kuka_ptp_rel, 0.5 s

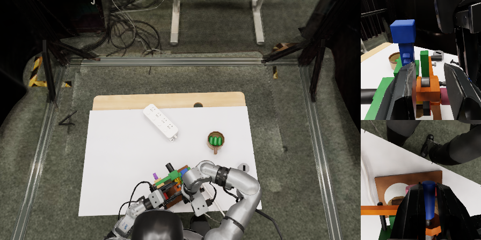R joints -77 -50 74 -12 -6 -52 74, 151 -63 205, -29 10 -95, -42 88 22, 13. L joints 7 34 -29 -34 -11 7 -20, 195 -28 228, 49 -87 -9, -87 -49 -5, 28. Camera 65 -42 1196, 38 0 -92, -3 -100 -1

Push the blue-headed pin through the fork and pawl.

R: PTP_REL {A1 -3.54, A2 1.39, A3 3.16, A4 3.97, A5 -0.12, A6 -1.75, A7 -2.93}
R: GRIP(0.0)
L: PTP_REL {A1 0.06, A2 0.00, A3 0.07, A4 0.00, A5 0.00, A6 -0.04, A7 0.00}
L: GRIP(28.4)
